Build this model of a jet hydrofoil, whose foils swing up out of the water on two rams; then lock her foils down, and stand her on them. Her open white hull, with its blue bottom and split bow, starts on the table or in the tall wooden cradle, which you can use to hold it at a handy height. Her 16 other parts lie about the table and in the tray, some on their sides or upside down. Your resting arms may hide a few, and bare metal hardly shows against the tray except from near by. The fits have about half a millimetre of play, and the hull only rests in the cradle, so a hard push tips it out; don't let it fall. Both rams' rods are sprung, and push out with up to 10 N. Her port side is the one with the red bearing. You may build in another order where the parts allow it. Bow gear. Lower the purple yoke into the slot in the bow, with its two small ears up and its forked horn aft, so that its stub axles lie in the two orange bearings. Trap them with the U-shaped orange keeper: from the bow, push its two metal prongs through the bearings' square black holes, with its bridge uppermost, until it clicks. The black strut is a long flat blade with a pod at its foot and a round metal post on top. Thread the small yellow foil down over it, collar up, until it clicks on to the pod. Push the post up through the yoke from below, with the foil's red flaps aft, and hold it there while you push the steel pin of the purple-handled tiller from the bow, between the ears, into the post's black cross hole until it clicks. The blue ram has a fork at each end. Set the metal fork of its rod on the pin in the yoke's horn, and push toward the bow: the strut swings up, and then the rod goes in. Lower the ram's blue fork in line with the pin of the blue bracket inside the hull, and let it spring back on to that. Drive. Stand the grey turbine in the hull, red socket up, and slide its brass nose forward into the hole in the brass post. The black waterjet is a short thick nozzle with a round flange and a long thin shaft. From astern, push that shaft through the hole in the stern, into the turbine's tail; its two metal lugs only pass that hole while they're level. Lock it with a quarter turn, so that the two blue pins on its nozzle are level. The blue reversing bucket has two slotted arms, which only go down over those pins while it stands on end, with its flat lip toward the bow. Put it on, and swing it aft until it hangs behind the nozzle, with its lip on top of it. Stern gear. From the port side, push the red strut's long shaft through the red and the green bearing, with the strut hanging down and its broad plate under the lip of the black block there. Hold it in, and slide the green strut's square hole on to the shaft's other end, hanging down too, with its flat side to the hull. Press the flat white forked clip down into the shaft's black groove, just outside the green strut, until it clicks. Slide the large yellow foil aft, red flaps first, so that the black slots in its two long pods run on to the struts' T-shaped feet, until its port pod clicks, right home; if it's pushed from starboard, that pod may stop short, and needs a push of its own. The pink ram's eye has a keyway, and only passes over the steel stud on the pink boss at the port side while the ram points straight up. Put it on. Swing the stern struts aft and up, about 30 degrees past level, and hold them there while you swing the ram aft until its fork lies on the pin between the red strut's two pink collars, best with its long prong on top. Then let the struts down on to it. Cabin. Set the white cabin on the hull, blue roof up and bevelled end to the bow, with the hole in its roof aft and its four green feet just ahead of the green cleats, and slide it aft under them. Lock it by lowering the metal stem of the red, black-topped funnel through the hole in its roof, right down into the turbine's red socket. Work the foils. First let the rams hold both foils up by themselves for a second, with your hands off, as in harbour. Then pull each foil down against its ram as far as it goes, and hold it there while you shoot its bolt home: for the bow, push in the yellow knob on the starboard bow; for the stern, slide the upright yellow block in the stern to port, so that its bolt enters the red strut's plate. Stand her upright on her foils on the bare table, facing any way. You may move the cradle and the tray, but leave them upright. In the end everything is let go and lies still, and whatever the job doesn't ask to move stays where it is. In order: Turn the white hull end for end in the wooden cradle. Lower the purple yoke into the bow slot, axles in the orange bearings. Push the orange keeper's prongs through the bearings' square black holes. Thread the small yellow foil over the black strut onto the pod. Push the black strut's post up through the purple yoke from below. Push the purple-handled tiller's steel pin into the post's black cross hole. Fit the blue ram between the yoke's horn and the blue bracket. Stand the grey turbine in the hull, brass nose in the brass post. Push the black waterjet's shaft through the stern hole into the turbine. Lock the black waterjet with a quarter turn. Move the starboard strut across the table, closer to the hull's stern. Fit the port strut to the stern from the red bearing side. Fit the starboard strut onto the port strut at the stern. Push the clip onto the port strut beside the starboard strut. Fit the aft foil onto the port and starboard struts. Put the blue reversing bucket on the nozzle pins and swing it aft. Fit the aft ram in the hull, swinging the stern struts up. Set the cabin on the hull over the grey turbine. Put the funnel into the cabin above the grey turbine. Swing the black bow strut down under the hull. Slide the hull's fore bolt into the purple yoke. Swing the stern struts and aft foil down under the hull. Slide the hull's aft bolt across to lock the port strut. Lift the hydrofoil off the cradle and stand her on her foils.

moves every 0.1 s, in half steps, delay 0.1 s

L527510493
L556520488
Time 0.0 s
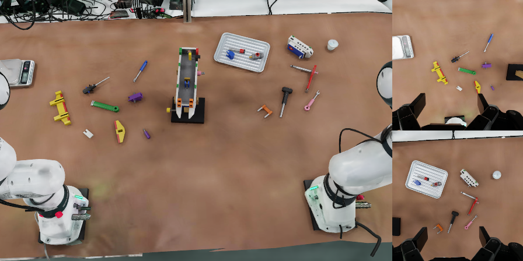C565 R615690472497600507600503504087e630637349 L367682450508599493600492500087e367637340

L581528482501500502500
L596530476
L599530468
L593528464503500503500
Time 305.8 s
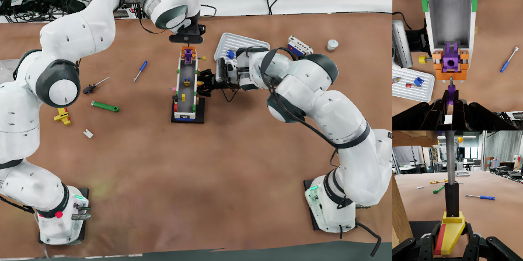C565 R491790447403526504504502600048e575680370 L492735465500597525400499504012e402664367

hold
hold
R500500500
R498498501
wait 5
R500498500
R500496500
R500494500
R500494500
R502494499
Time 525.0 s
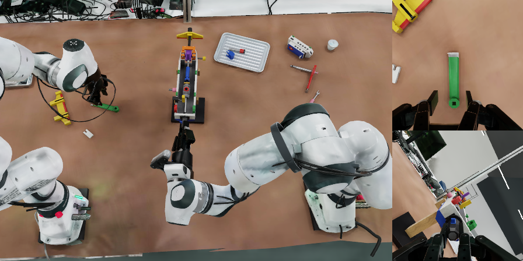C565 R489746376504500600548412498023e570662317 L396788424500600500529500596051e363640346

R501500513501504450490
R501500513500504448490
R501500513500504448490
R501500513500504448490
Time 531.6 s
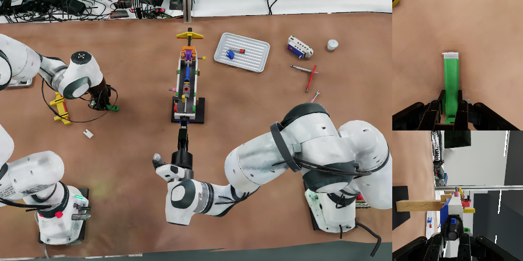C565 R489746376503500600500400500023e570662318 L396804425499600501528499596023e359649360

R501500513501504493490
R501500513501504493490
R501500513501504493490
R501500513501504493490
R501500513501504493514
R501500513501504493514
R501500513501504493514
R500500511501504493509
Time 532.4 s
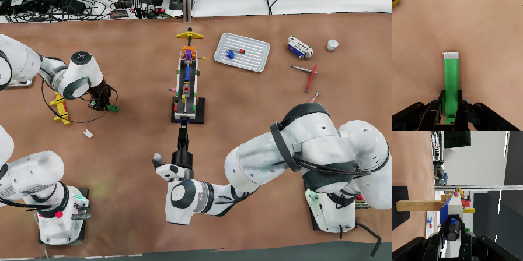C565 R489746376504500600500400500032e570662318 L396804425499600501528499596023e359649360

R498502501501502493500
R495502489
R494504481
R494504481
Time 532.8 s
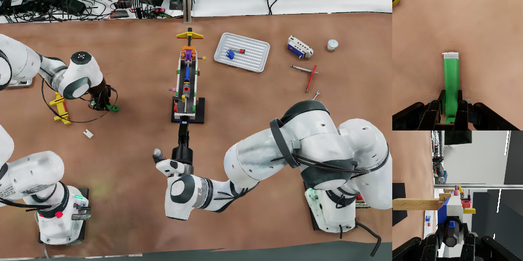C565 R490746379505499600498400500036e570662319 L396804425499600501528499596023e359649360

R495504483
R495502483
R495502483
R496502484
R495502487
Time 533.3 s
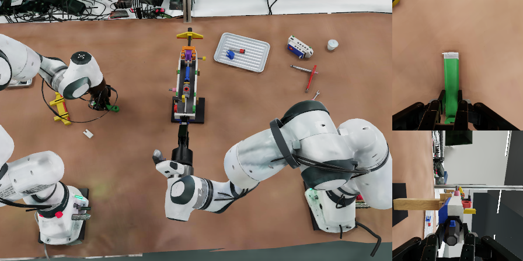C565 R490746379505500600497400500036e570662319 L396804425499600501528499596023e359649360

R500498459503502503500
R504494429503502507500
R507492411503502512500
R527480439506512519500 L499496498
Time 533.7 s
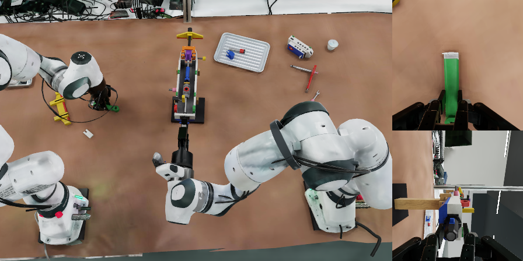C565 R489745375504499600497400499036e570662318 L396804425499600501528499596023e359649360

R550468480509522527500 L499492498
R560460514509526529500 L499488498
R568454539509530529500 L500476500
R573446552510530530500 L501464502
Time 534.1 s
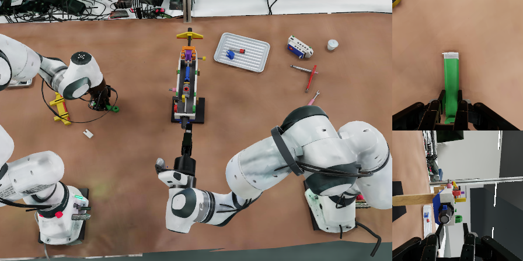C565 R495741371510495599505400494036e571662316 L396804424499600501528499596023e359649360

R574444554510532530500 L500454504
R587438560512534534500 L501414502500506500490
R597432564512538536500 L505378496500512500490
R598434560512536536500 L514390481501522502490
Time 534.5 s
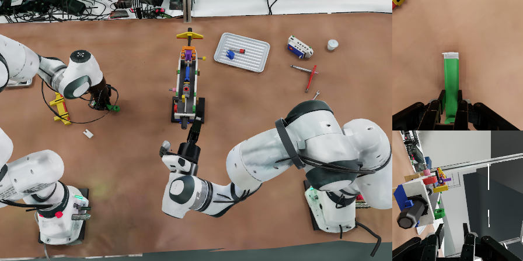C565 R504733380525489596516403485036e572660319 L399799423501600500528500596023e360646356

R592440555512532534500 L517416467502532506490
R586446547511530532500 L524450453503536507490
R585450543510528530500 L535474449502538504490
R584452541510528530500 L541484453500538500490
